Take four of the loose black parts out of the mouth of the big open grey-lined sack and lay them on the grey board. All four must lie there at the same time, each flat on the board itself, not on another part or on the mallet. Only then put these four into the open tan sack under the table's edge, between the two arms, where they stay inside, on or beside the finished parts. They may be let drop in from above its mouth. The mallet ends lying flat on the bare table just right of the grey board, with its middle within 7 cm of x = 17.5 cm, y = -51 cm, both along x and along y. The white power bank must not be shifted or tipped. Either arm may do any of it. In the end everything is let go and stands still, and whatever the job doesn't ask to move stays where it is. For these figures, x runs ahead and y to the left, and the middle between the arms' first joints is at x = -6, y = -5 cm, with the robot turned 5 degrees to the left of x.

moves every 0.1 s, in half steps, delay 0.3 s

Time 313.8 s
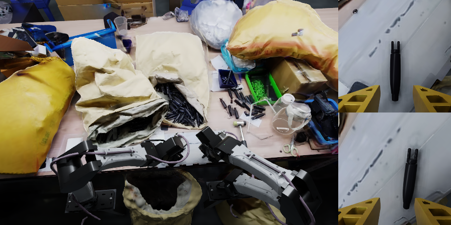C558 R546717330498593538570528434033 L511717328542583537567499426032

R515528508478510485500 L514530516497500506500
R517538510472512481500 L518542520495502509500
R515542508470510478500 L516542518495504509500
R511536507476508481500 L513538514495504507500
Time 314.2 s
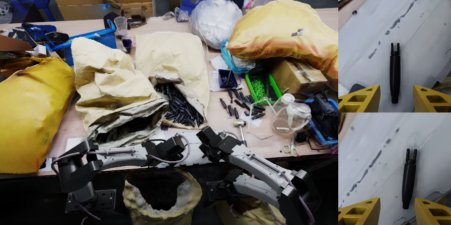C558 R547719331502594533568523431033 L512719330541583537568499426032

R509532507478508483500 L509536507495502507500
R507522505487504490500 L506524499496502504500
R504510504495502495500 L502512496
R500504502 L500502496
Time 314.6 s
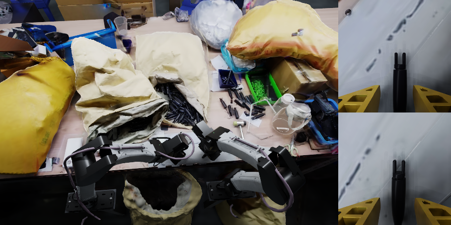C558 R549725331513597519567506426033 L514725333537586536567502426032

L501500494
L501500494
L501500494
L500500496
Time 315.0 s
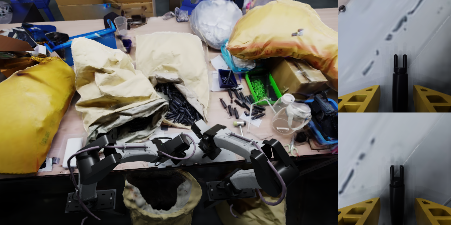C558 R550726332516598515566501425033 L515727333536586535567502426032

L501500494
L500500496
hold
hold
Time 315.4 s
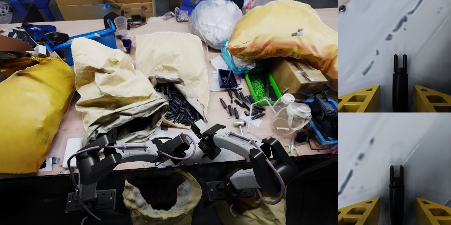C558 R550726332516598514566500425033 L515727333536586535567502426032

hold
hold
R502500500500502500467 L498500500500500500467
R502500500500502500467 L498500500500500500467
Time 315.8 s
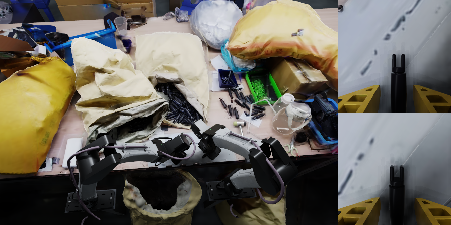C558 R550727332516598514566500425033 L515727333536587534567501426032

R500500500500500500487 L498500500500500500485
R500500500500500500487 L498500500500500500485
R500500500500500500487 L498500500500500500485
R500476502515500510490 L500476500502500496490
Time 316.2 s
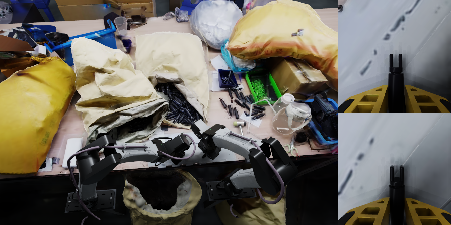C558 R550727332516598514566500425014 L515727333536587534567501426015

R500452504532500520490 L500450500505500491490
R463436486540484533490 L466430478500492482490
R432442462536468534490 L431418454495484475490
R393470435519448526490 L392438425483472476490
R374492421508440521490 L378464409473464475490
R372516409500442514490 L378498391467460476490
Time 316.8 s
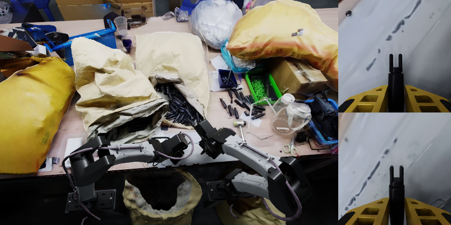C558 R543716332498593536570527434014 L510719330541584536568498427015

R377526401499444512490 L381520377462456477490
R390538393499452510490 L403542368460458479490
R400544392501456510490 L416554371460456479490
R414550393501462506490 L435552400466460484490
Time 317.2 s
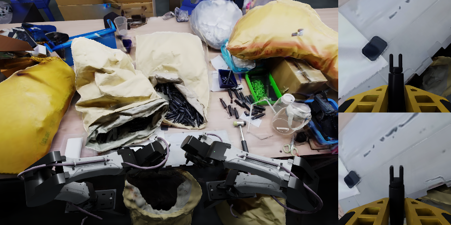C558 R519714319473590535586539466014 L490714316546582534578480441015

R425554401504464502490 L448542428475462487490
R447546423504472500490 L470522466487468490490
R460532445504480502490 L483512490495476495490
R477514473504490502490 L489506505498484498490
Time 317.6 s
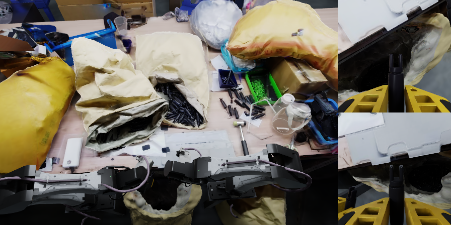C558 R500720300458587525589546491014 L479722296549584525583464458015

R489502489 L492506503502490500490
R494496497 L492506503502494500490
R492494499 L492506503
R494494499 L492506501
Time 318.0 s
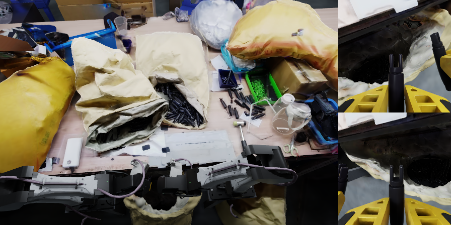C558 R496725293456587522589545499014 L477722295549583525585460465015

R494496499 L494504499
R496496500
R496498500
hold
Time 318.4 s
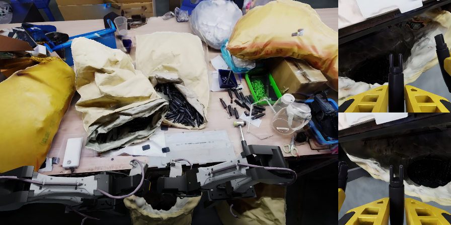C558 R495725293456587523589546500014 L476723295548583527586461467015

hold
hold
R500500500500500500520 L500500500500500500518
R500500500500500500520 L500500500500500500518
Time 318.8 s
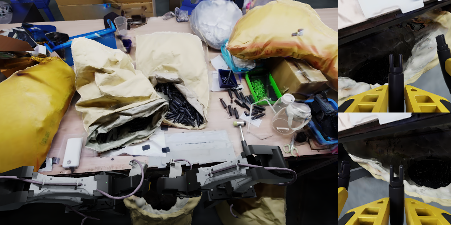C558 R495725293455586523589546500014 L476723295548583528586461467015

R500500500500500500516 L500500500500500500515
hold
hold
hold
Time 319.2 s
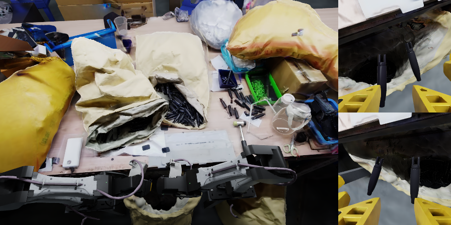C558 R495725293455586523589546500033 L476723295548583528586461467032

R518484504 L483482506
R535466510 L466466512
R560438519 L445440520
R574420525 L436424527
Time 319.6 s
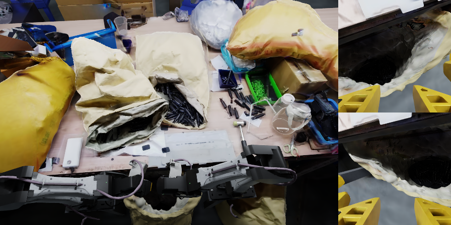C558 R495725293455586523589546500033 L476723295548583528586461467032

R568432524 L455420523499506494500
R554448518 L478418516501512490500
R531474508 L496444504501514492500
R514486500496494500500 L504466498499512494500
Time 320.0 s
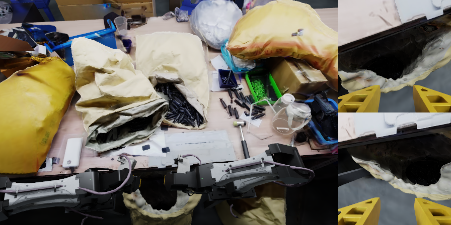C558 R506713297455586525588547498033 L462715299545584530588463472032

R504494496496494500500 L510478497498510496500
R506498499 L508480497498506498500
R506498499 L508480497498506498500
R506498499 L508480499
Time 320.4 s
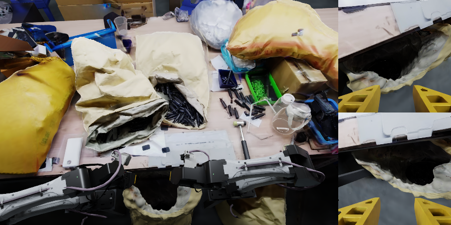C558 R509710298455586524588547499033 L461710300548583529587461468032

R504498498 L508484499
L504492498
hold
hold
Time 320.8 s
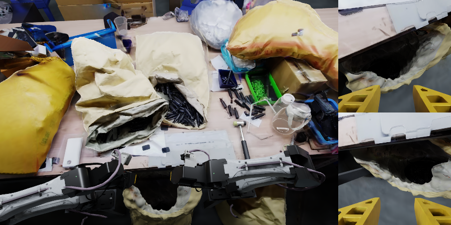C558 R509709298455586523588547500033 L462708300549582529585460466032

hold
hold
hold
hold
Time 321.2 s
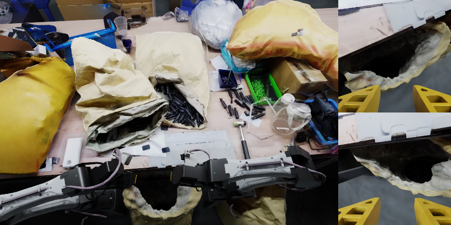C558 R509709297455586522588547500033 L462708300549583527585460466032

hold
hold
hold
hold
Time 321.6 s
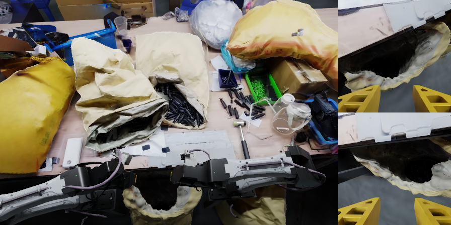C558 R509709297455586522588547500033 L462708300549583527585460466032

hold
hold
hold
hold
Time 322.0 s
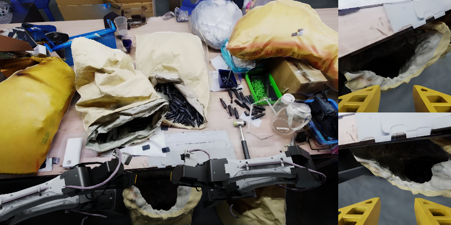C558 R509709297455586522588547500033 L462708300549583527585460466032

done
